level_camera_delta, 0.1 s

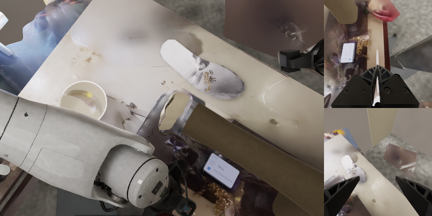R 320 648 304, -13 83 55, 97 1 23, 89. L 55 770 -2, 35 92 -19, -54 3 -84, 5. Camera 861, 3 96 27, 100 -3 0

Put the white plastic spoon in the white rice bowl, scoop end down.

L469495519499489495495
